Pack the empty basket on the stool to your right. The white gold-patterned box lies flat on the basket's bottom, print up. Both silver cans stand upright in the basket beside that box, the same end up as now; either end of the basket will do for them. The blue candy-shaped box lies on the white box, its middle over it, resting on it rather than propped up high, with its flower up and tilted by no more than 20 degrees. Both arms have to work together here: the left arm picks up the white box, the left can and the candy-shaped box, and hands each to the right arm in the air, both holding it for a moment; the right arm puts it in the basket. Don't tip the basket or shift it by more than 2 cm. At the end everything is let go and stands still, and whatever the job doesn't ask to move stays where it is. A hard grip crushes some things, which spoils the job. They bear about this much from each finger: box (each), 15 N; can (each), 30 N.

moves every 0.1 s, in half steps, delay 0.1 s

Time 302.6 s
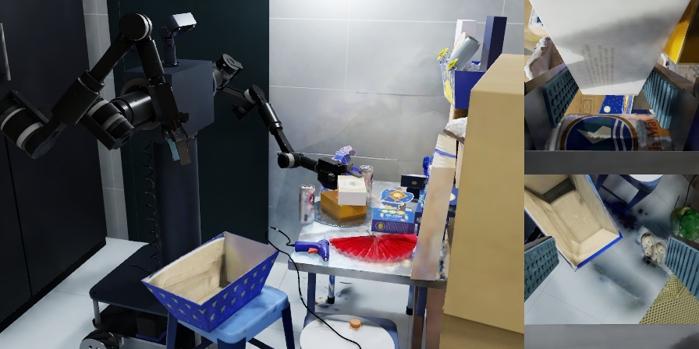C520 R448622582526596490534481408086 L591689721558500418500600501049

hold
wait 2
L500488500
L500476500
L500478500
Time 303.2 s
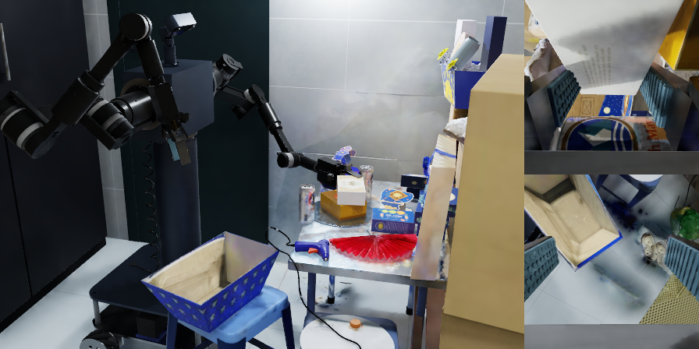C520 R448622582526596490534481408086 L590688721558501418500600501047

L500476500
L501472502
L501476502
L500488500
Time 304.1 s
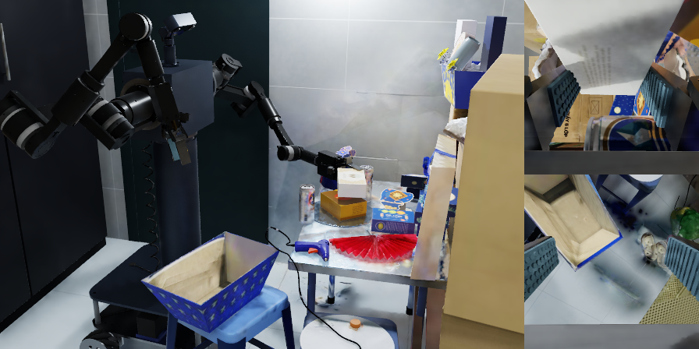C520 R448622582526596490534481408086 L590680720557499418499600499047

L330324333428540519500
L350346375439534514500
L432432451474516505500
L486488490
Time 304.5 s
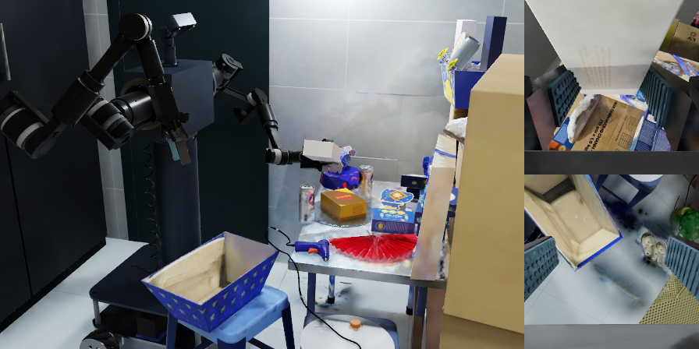C520 R448622582526596490534481408086 L563651693539469413485591461047

hold
hold
hold
R508500505502500499500
R533502524511496500500
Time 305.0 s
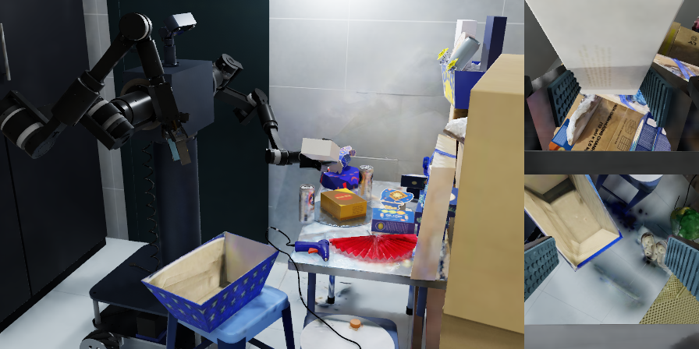C520 R448622583526596490535481408086 L562651693539469413485591461047

R563506549522494500500
R593510578532494499500
R617514606541496502500
R633518632553498504500
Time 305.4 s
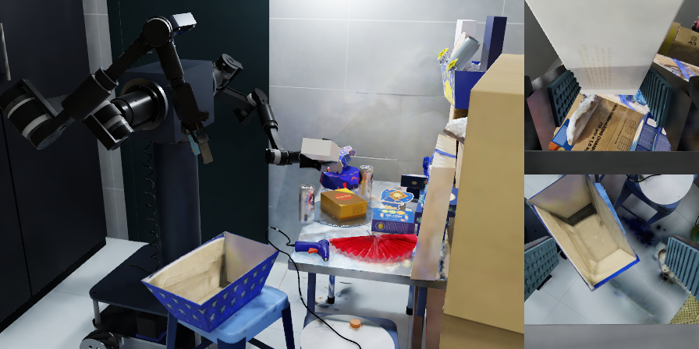C520 R464623595527596508537497407086 L562651693539469413485591461047

R643520653560504507500
R650520666566510511500
R654520671572516516500
R653524663572524520500
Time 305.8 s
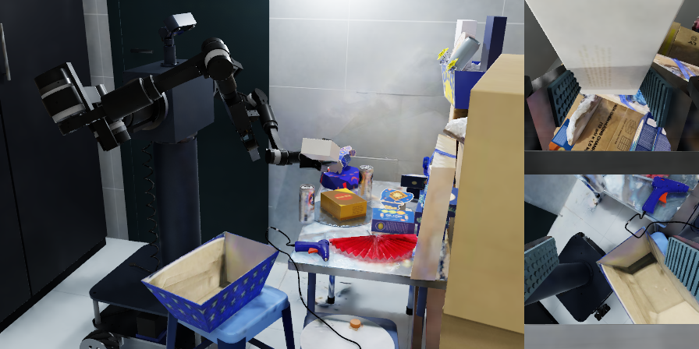C520 R495626628524583549530542414086 L562651693539469413485591461047

R649526651569530525500
R638530628562532528500
R624536607556530528500
R603534581546526525500
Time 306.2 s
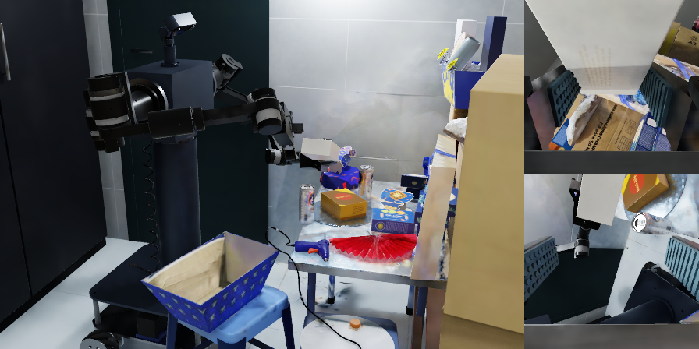C520 R527631657527556578502581442086 L562651693539469413485591461047

R574530555531520520500
R544520532519512512500
R516508513508504504500
R501502504
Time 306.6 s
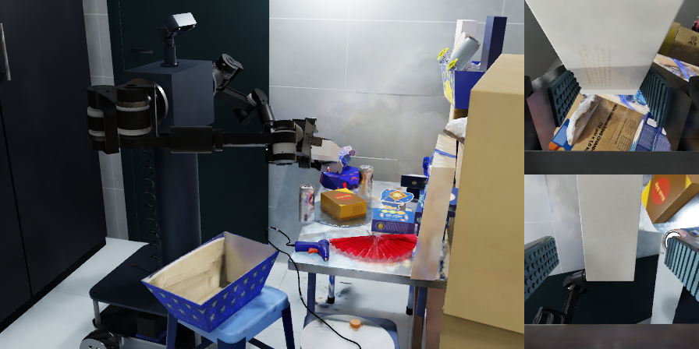C520 R540636668531542585485591460086 L562651693539469413485591461047

hold
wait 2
R509506514
R525518544
R526520552
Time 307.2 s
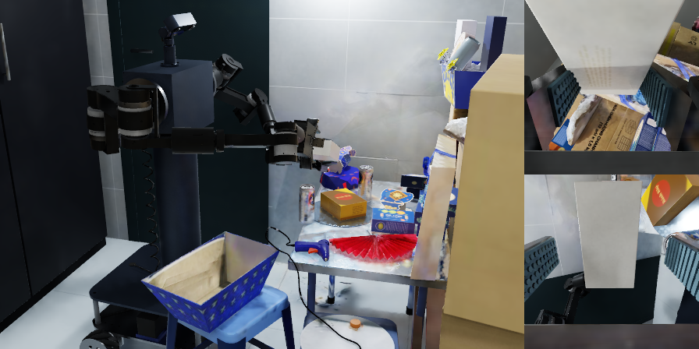C520 R542636670532542585485591461086 L562651693539469413485591461047

R512512532
R503504507
hold
hold
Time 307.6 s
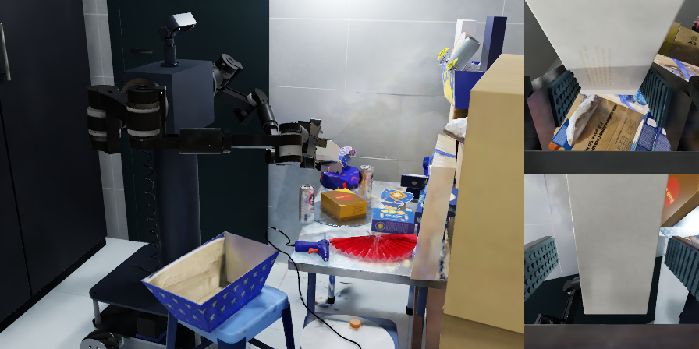C520 R545638676532542585485591461086 L562651693539469413485591461047

hold
R500500500500500500467
R500500500500500500467
R500500500500500500476
hold
R500500500500500500505
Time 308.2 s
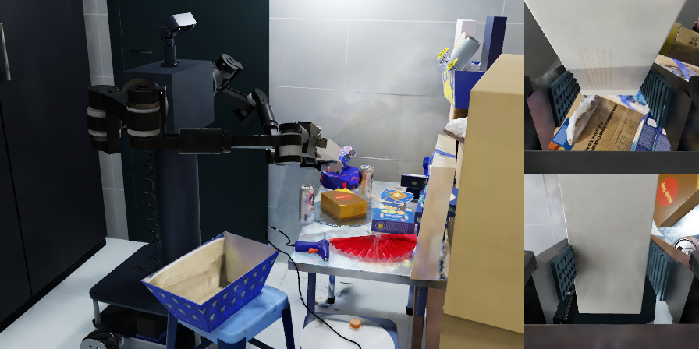C520 R545639675532542585485591461049 L562651693539469413484590460047

hold
hold
hold
R500500500500500500496
hold
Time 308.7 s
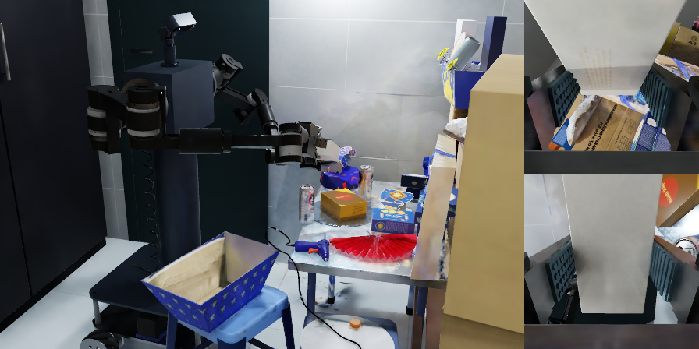C520 R545639675532542585485591461051 L562651693539469413485591461047

hold
hold
hold
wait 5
L500500500500500500538
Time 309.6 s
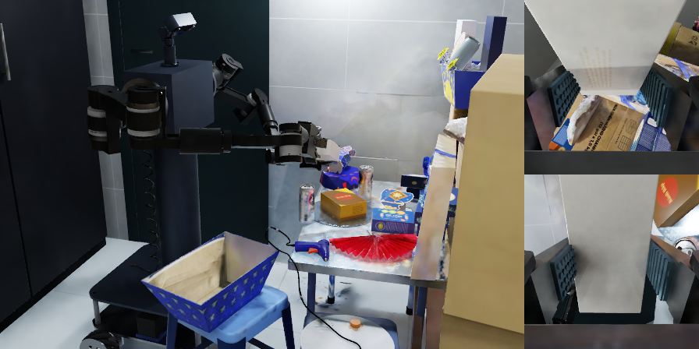C520 R545639675532542585485591461048 L563651693539469413485591460047

L500500500500500500538
L500500500500500500528
L500500500500500500510
hold
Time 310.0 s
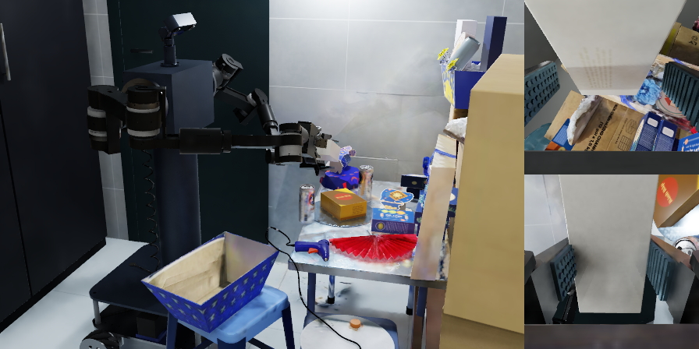C520 R545639675532542585485591461048 L563651693539469413485591460083

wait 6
L493518526
L472558585500498500500
L448584622
L449568598
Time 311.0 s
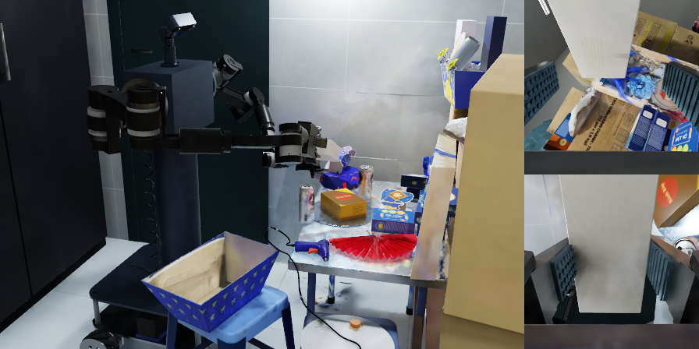C520 R545639675532542585485591461048 L558658705539468414485590460084

L474530544
L495506510
hold
hold
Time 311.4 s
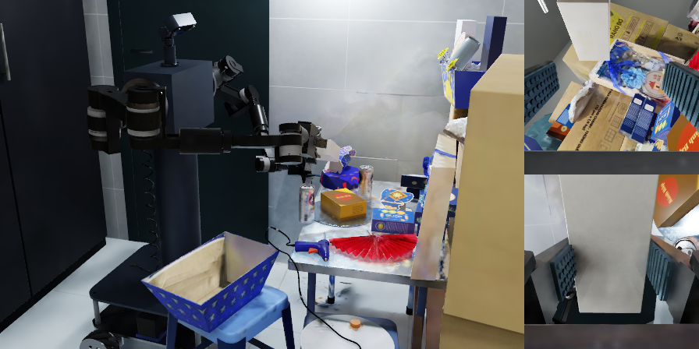C520 R545639675532542585485591461048 L553666714540469414485591461084

hold
R491504505497496497500
R468516518486484490500
R438534530475466484500
R411550531464450477500
R391564524453440473500
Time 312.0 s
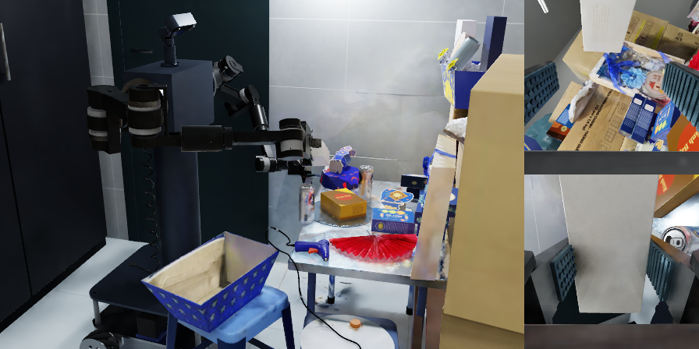C520 R536644679521551583501585447048 L553666714540469414485591461084

R384574503448430470500
R379580475442420471500
R389574443441418473500
R399564414438416478500
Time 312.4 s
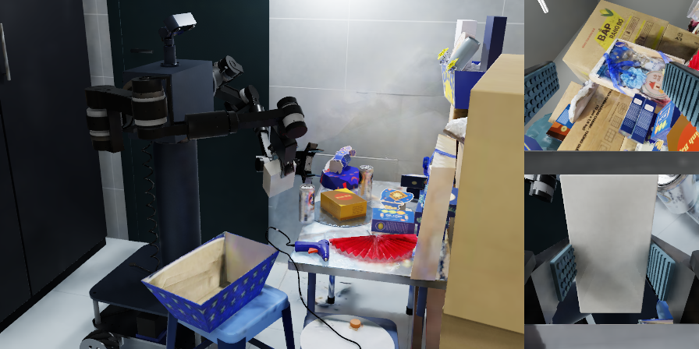C520 R510660676494579560553554434048 L553666714540469414485591461084

R417546394439420485500
R437522383443426491500
R457500381447436496500
R472486391452446499500
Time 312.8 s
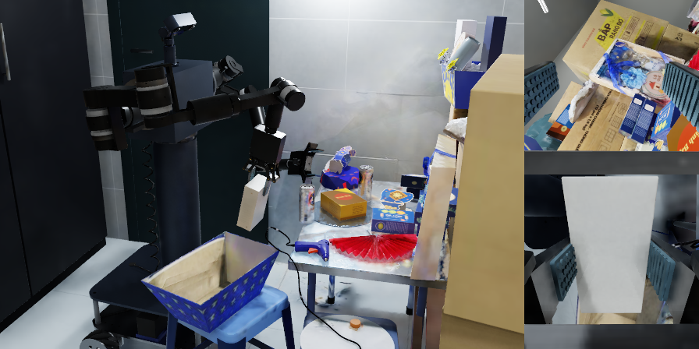C520 R494668653481597513589523462048 L553666714540469414485591461084

R481476409460456502500
R488476434471470502500
R494484462483484500500
R499492485494496500500
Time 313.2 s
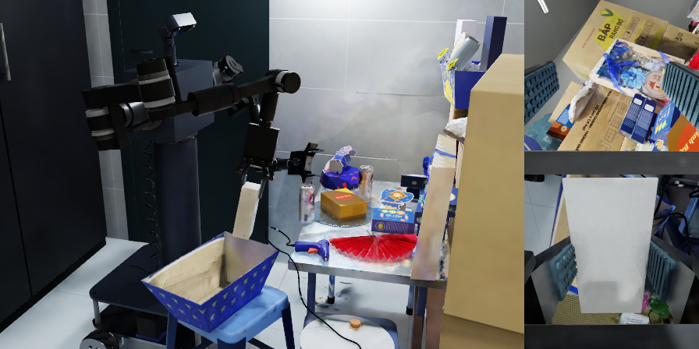C520 R490664636480596482597517484048 L553666714540469414485591461084

hold
hold
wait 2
R497502499498496501500
R492508490500490504500
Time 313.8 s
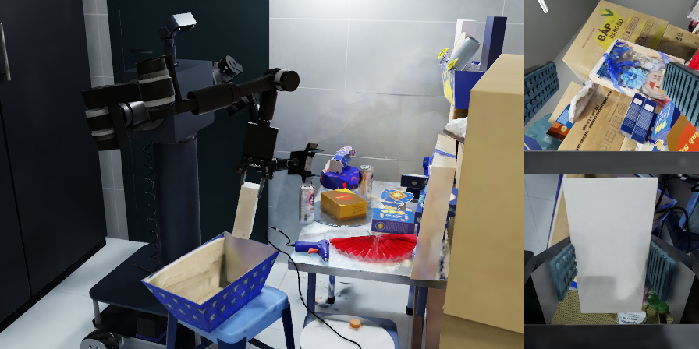C520 R489664635480596480598517486048 L553666714540469414485591461084

R483514478499480509500
R478520470498472511500
R471526464497466516500
R465528458497460520500
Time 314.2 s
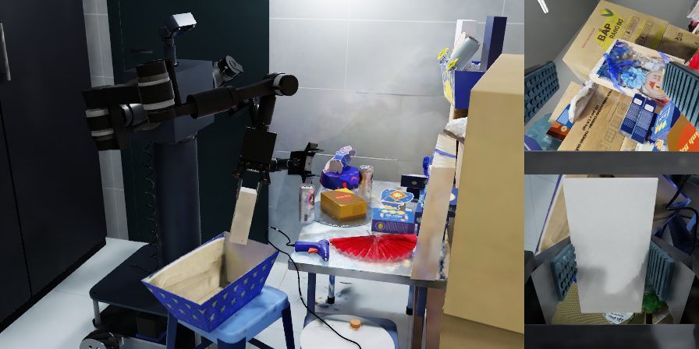C520 R486667630478594475597524503048 L553666714540469414485591461084

R462528455498458522500
R460528451498456524500
R458528452499454526500
R459526453501456525500
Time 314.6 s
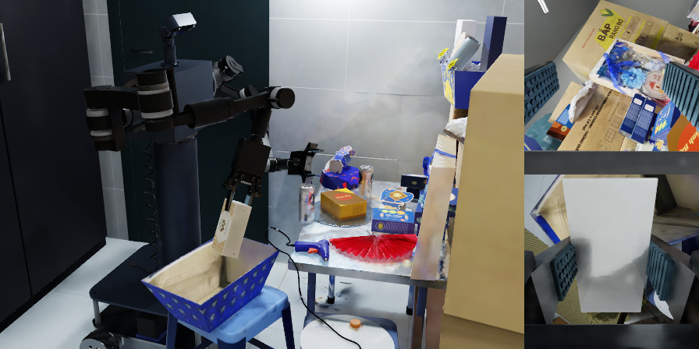C520 R478673621472590465585540535048 L553666714540469414485591461084

R460524457501458525500
R463520463501462525500
R466516468502468523500
R473512474501474519500
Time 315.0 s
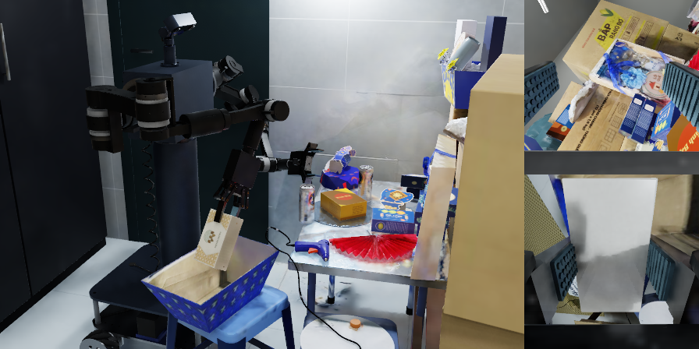C520 R470677612467584457561553559048 L553666714540469414485591461084

R480508480500480513500
R489504489500488506500
R496502495
hold
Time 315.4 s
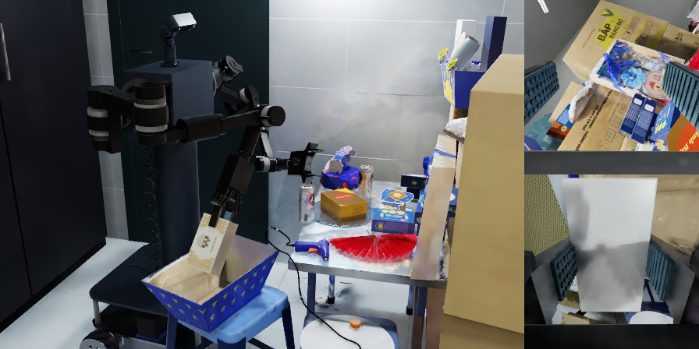C520 R466679609466582453548558566048 L553666714540469414485591461084

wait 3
R503510497499502503500
R512536491493502505500
R516568485486502509500
R510592486480500516500
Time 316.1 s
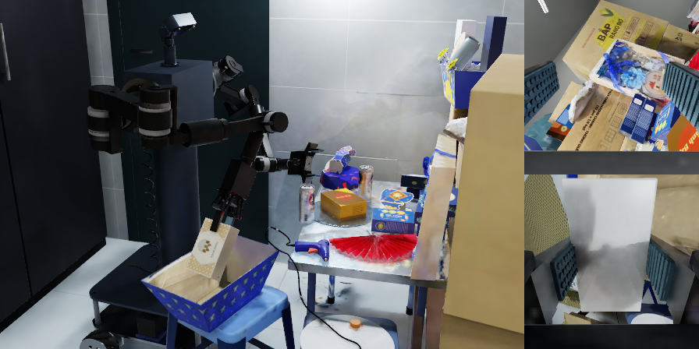C520 R468684607464579450547561563048 L553666714540469414485591461084

R498606490477500517500
R483606496477498517500
R472594500477496519500
R470570505483496517500
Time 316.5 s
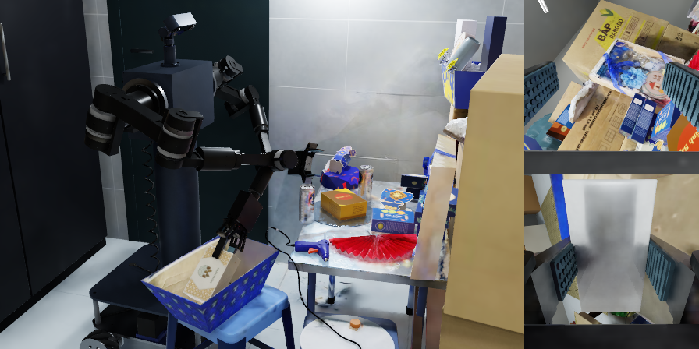C520 R467705604455564438538577552048 L553666714540469414485591461084

R477542507489496511500
R489516506495498504500
R497504503
hold
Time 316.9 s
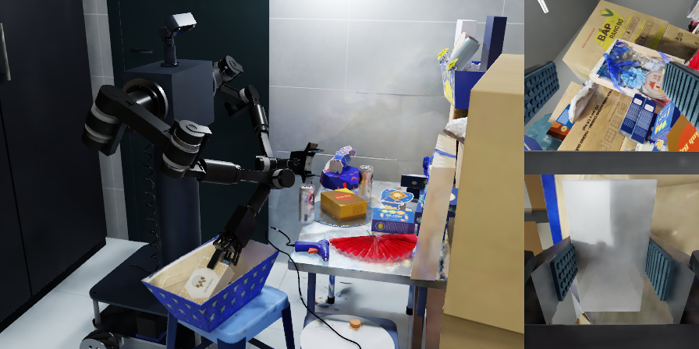C520 R463713605452557433532582547048 L553666714540469414485591461084

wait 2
R498510494498498501500
R496522491496498500500
R495520493
R497512499
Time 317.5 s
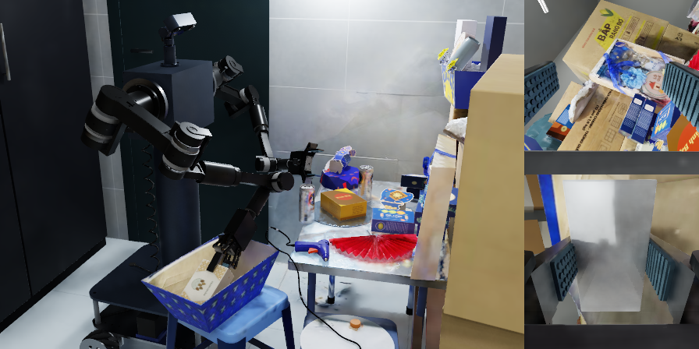C520 R463715604453555431531583546048 L553666714540469414485591461084

R500508500
R500508500
R500508500
R497508499500502500537
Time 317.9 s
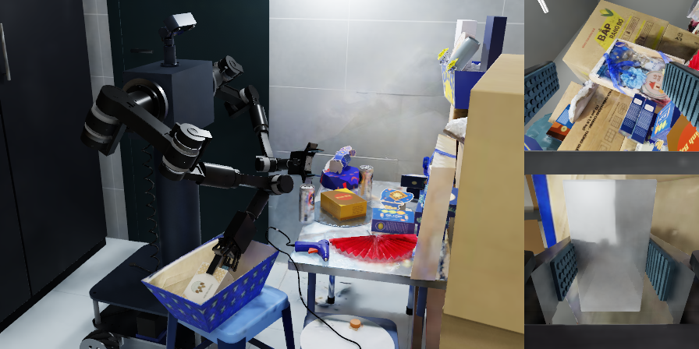C520 R462717603453555431532583545048 L553666714540469414485591461084

R496510495500502500537
R495510493502502499528
R495510493503502501509
R499516498507502497500
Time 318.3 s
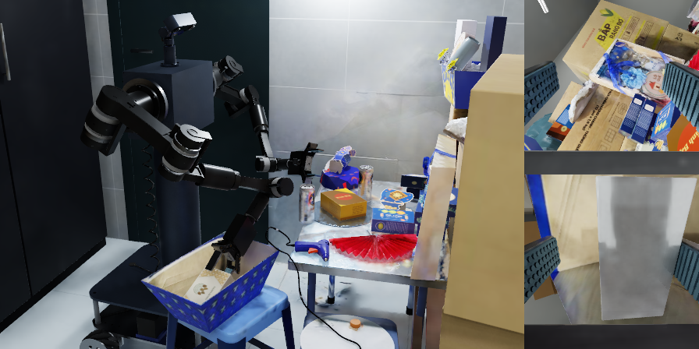C520 R462719602452555432532583545084 L553666714540469414485591461084

R505524507512500491500
R505526507512500491500
R505526509512500491500
R505526509512500491500
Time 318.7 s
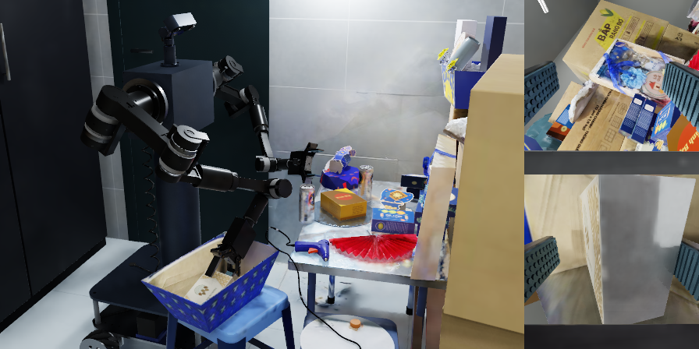C520 R462724603455563437536578551085 L553666714540469414485591461084

R505526507512500491500
R505526507514500491500
R504528505514500491500
R504524505511502494500
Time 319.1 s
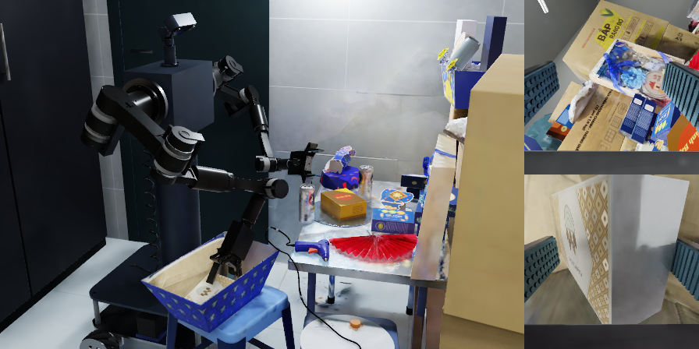C520 R464730605460572443541570558085 L553666714540469414485591461084

R505520509511502494500
R507504512507500495500
R509490514
R509482514
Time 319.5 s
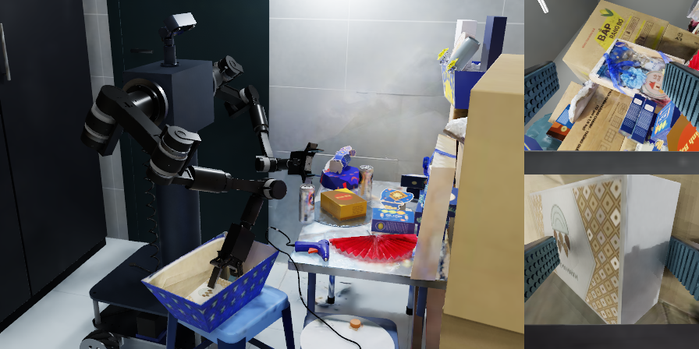C520 R465732607462576448544565562085 L553666714540469414485591461084

R509476512
R505474509
R505474507
R504474505
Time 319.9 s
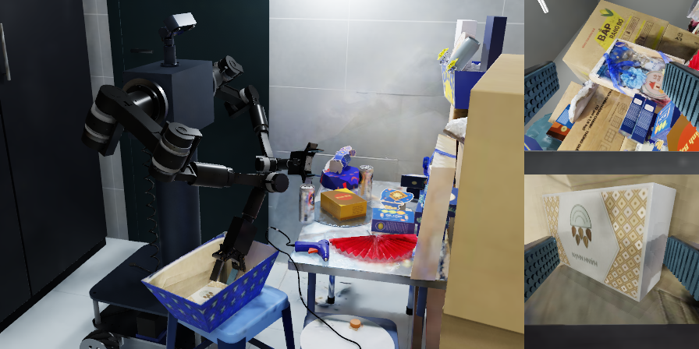C520 R466727609462576448544565562085 L553666714540469414485591461084

R505474507
R503486503
R501496502
hold
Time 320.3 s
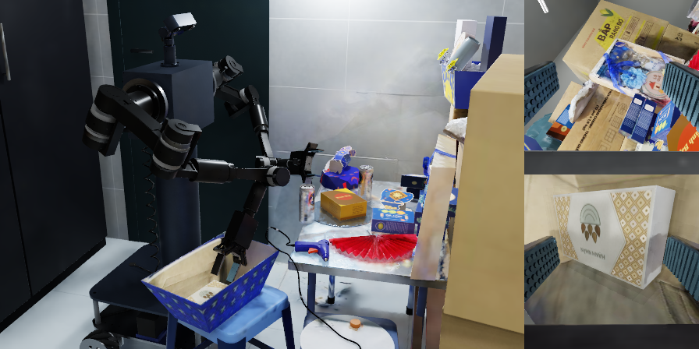C520 R467723610462576448545564562085 L553666714540469414485591461084

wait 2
R504496499501502497500
R513486495509510490500
R523468493518518480500
R531448497524526472500
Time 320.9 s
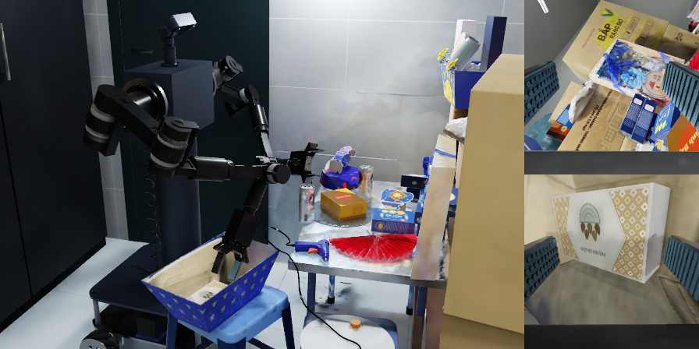C520 R469721610464581453551559563085 L553666714540469414485591461084

R533428507527530469500
R529414521530530467500
R524408529532530466500
R515410539531528469500
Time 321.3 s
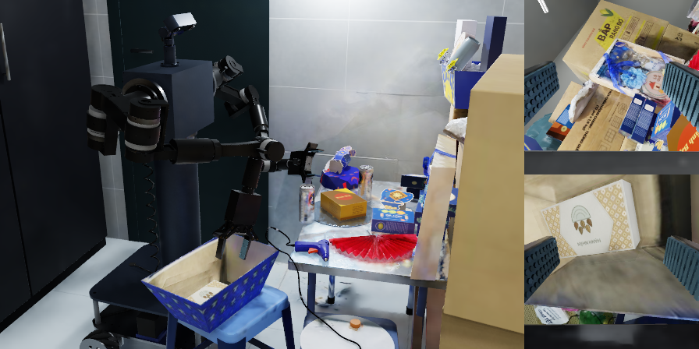C520 R475706614477595479575531558085 L553666714540469414485591461084

R508424533524522478500
R505452524515512488500
R502482510507504495500
hold
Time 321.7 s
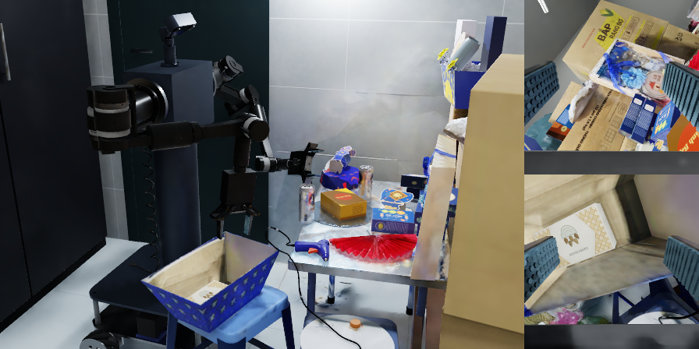C520 R477693620489599496585512551085 L553666714540469414485591461084

hold
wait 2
R514500514504506499500
R549498552513520495500
R594492603526536490500
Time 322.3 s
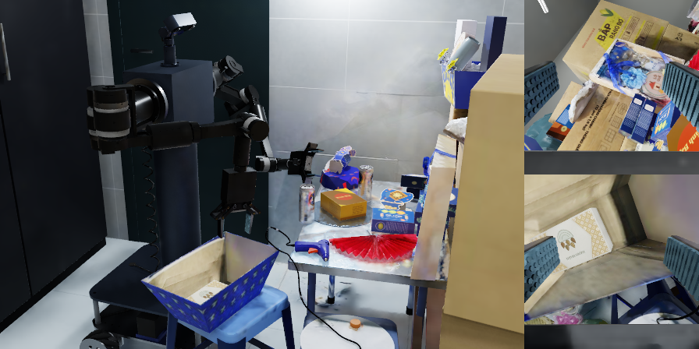C520 R479693623490600499588509548085 L553666714540469414485591461084

R630480648539550490500
R655464674546562491500
R666446679549566494500
R661434677551562498500
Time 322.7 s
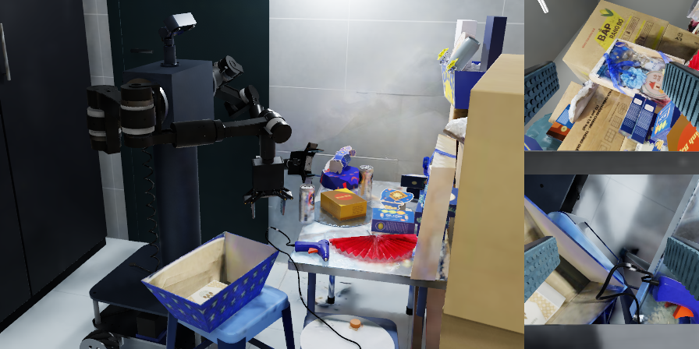C520 R508687654503595530600494507085 L553666714540469414485591461084

R641430654546556502500
R611438614536546504500
R567458571522526502500
R523486528509508501500
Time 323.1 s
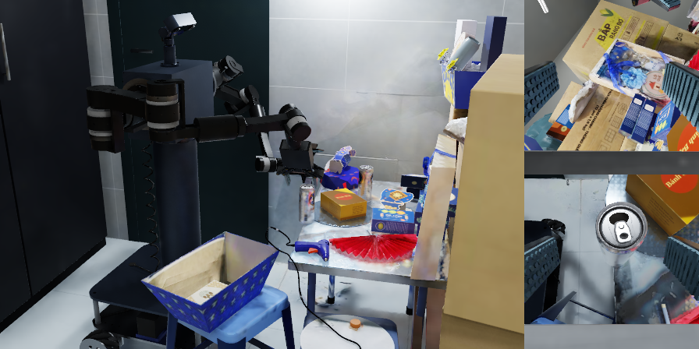C520 R535674683518583553595500468085 L553666714540469414485591461084

R503498507
hold
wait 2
R504512499500500500488
R506524500500500500488
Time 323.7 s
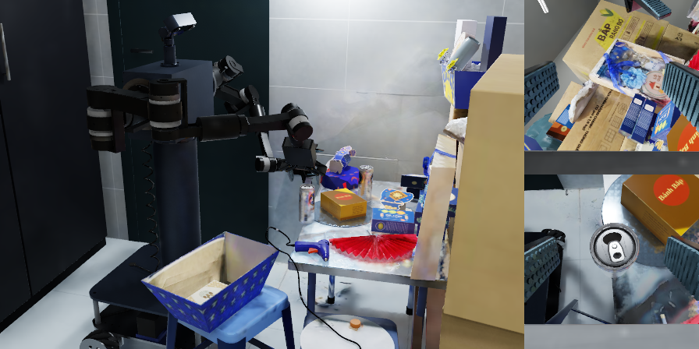C520 R537673685519582554594501466083 L553666714540469414485591461084

R505518502500500500491
R502520506
R502524506
R502528506
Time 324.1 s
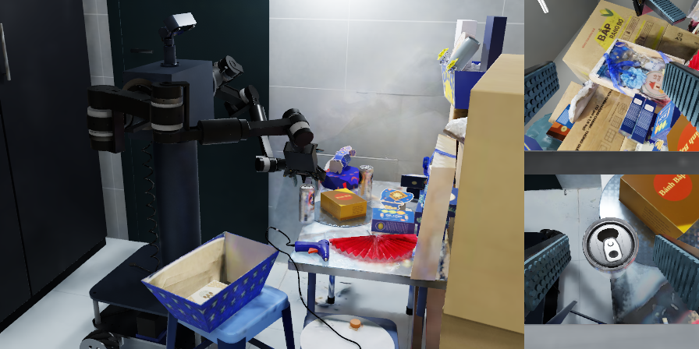C520 R538678686519582554594501465070 L553666714540469414485591461084

R502528506
R502528506
R502526506
R501514504500500500487
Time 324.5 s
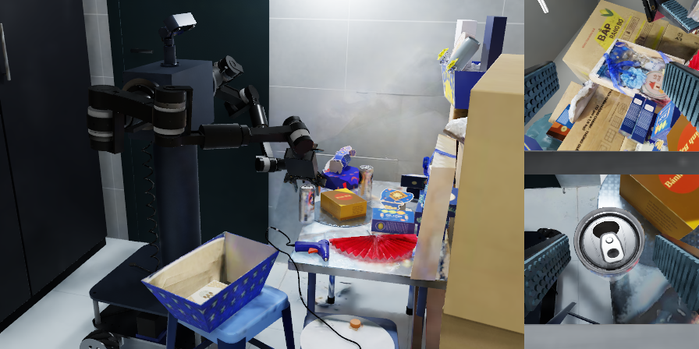C520 R538683687519582554594501465070 L553666714540469414485591461084

R501504502499500498487
R500502500499500498490
hold
hold
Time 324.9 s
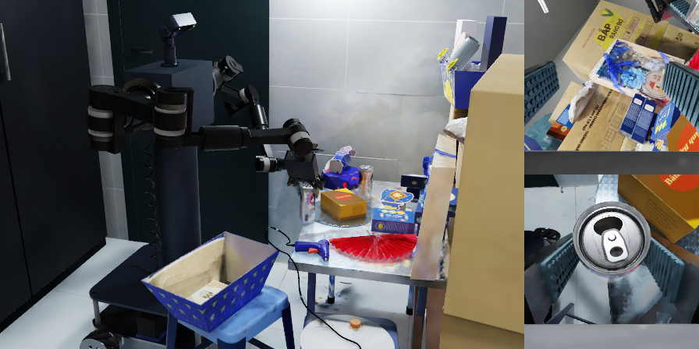C520 R539684687520582554594500465055 L553666714540469414485591461084

hold
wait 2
R500500500500500500496
hold
hold
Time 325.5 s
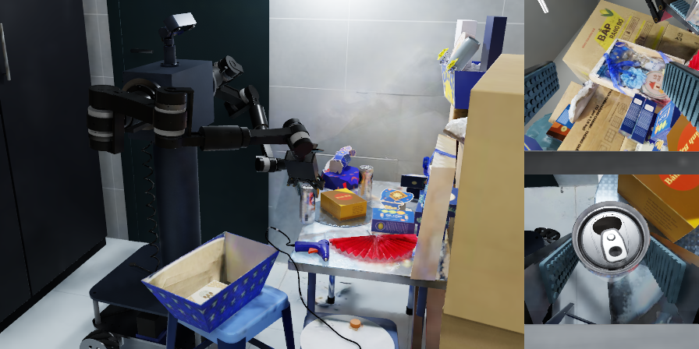C520 R539685687520582554594500465054 L553666714540469414485591461084

hold
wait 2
R500488500
R500476500
R500470500
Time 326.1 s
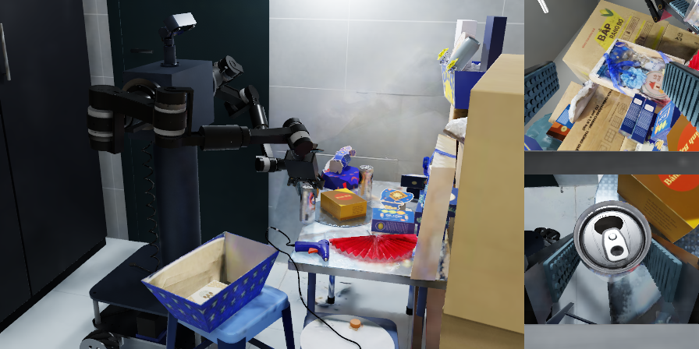C520 R539683687520582554594500465052 L553666714540469414485591461084

R500470500
R500472500
R500478500
R500478500
